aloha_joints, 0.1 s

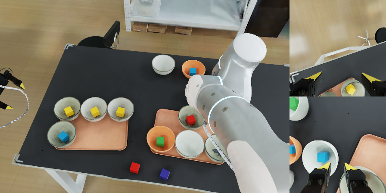R joints 61 -65 -59 99 19 48 76, 707 -198 97, 24 8 -97, -91 -32 -25, 24. L joints -45 -21 74 99 11 42 -51, 562 553 174, 25 -7 -97, 93 -25 26, 84. Camera 89 -15 940, 57 7 -82, 13 -99 0
[-0.779, -0.369, 1.293, 1.732, 0.187, 0.741, -0.894, 0.99, 1.066, -1.130, -1.029, 1.720, 0.328, 0.832, 1.322, 0.28]

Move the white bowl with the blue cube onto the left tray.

[-0.779, -0.369, 1.293, 1.732, 0.187, 0.741, -0.894, 1.00, 1.054, -1.138, -1.020, 1.713, 0.329, 0.839, 1.314, 0.29]
